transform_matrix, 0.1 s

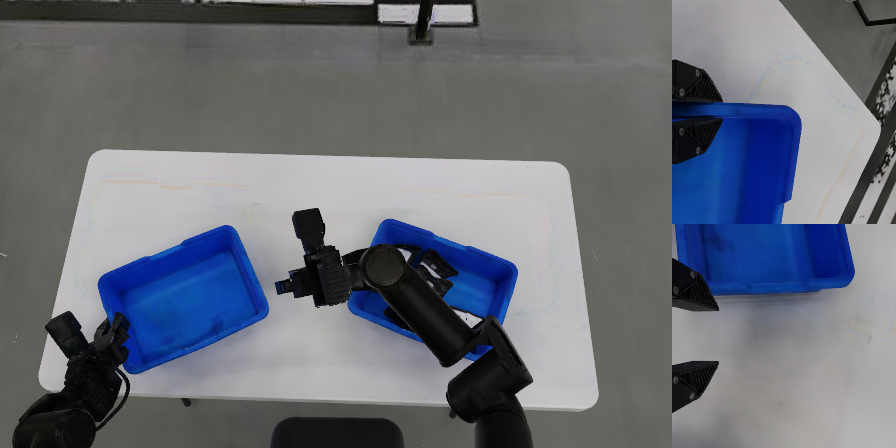R 460 87 122, 24 32 -92, 34 -91 -23, 46. L 389 472 55, 70 17 -69, 44 -87 23, 14. Camera 44 -16 1341, 41 2 -91, 3 -100 0
right matrix: 0.907 0.343 0.243 0.460 0.260 -0.912 0.319 0.087 0.331 -0.226 -0.916 0.122; gripper: 0.046
left matrix: 0.564 0.438 0.700 0.389 0.461 -0.870 0.173 0.472 0.685 0.226 -0.692 0.055; gripper: 0.014

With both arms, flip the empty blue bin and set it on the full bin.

right matrix: 0.908 0.343 0.243 0.460 0.259 -0.912 0.319 0.087 0.331 -0.226 -0.916 0.122
left matrix: 0.573 0.423 0.702 0.384 0.440 -0.882 0.171 0.456 0.691 0.210 -0.691 0.059; gripper: 0.000
